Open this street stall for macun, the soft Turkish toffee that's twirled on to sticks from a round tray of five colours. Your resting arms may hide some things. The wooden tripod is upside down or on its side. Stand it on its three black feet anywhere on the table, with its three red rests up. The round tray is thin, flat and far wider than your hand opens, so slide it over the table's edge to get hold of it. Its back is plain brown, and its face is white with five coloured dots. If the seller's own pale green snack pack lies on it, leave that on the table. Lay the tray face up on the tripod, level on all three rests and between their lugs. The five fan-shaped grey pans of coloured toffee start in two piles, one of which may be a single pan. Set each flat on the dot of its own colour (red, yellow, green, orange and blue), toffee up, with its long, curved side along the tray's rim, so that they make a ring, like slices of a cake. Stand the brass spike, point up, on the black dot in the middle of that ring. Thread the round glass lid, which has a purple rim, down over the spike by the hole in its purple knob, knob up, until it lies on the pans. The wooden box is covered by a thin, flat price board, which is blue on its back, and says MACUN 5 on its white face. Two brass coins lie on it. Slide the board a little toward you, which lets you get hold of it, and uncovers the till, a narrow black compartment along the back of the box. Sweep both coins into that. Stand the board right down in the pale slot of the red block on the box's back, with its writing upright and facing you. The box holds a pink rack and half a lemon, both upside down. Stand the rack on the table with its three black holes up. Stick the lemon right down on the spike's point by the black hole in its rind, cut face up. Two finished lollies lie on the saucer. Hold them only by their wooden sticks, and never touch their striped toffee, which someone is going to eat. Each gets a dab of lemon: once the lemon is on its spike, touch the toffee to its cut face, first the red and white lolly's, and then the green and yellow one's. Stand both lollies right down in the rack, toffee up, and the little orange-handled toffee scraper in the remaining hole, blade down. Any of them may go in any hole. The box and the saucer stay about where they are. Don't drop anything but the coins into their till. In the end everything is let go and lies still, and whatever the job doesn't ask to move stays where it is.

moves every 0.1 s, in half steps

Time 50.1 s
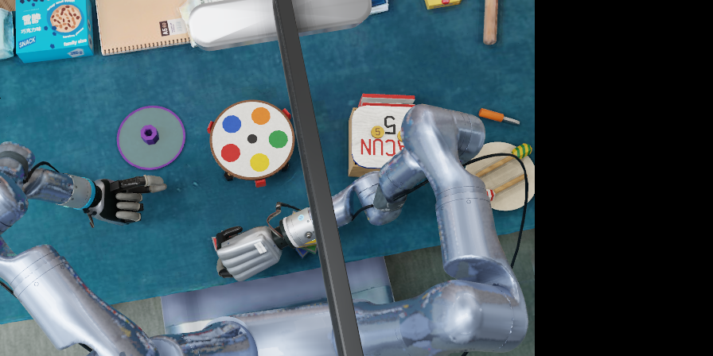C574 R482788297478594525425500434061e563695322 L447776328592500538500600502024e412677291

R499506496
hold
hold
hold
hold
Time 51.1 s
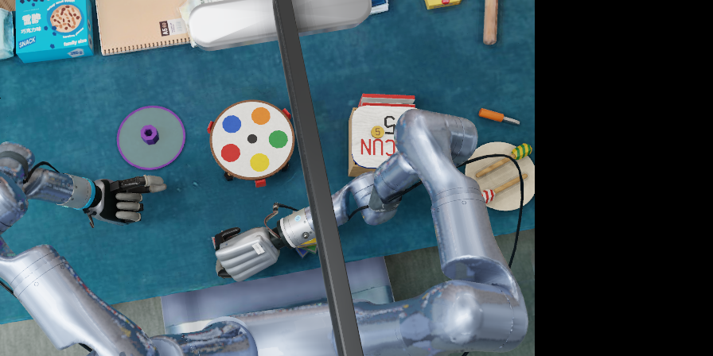C574 R481792298479594525425501434061e561698321 L447776328592500538500600502024e412677291

R493526505500498502500
R495520503
R497516504
R498508502500500502478
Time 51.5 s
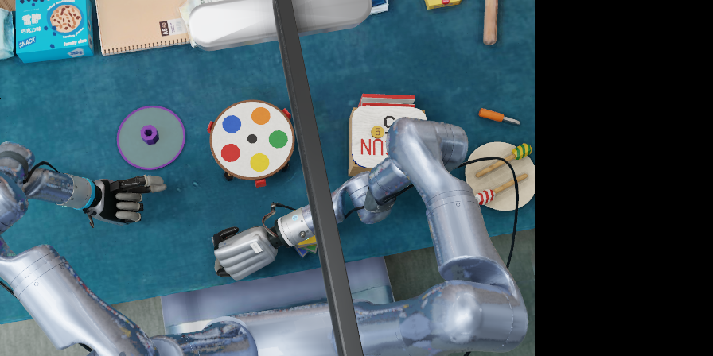C574 R480796299478594525425500433058e559702320 L447776328592500538500600502024e412677291

R500500498500500502478
R500498498500500502490
R500498498500500500492
R500498498500500500492
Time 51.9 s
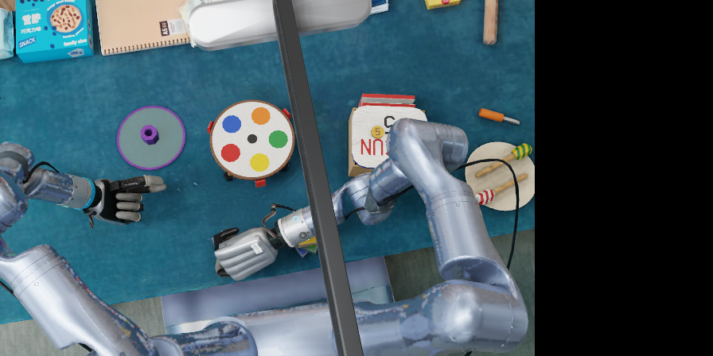C574 R480797298478594525425500434055e559703320 L447776328592500538500600502025e412677291

R500498500500500500492
R499490504
R499480504
R499472504
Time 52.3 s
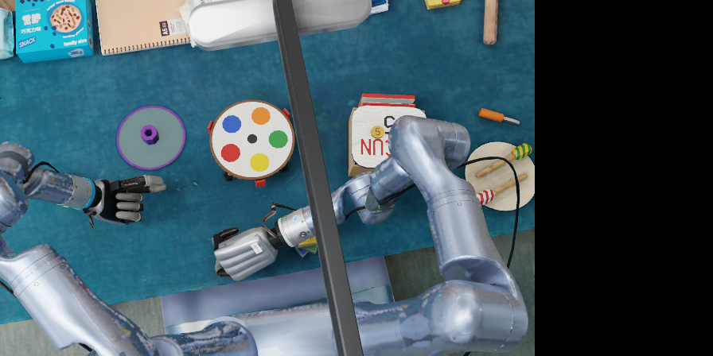C574 R480794298478594525425500433055e560701321 L447776328592500538500600502025e412677291

R500468502
R500480502
R499492504
hold
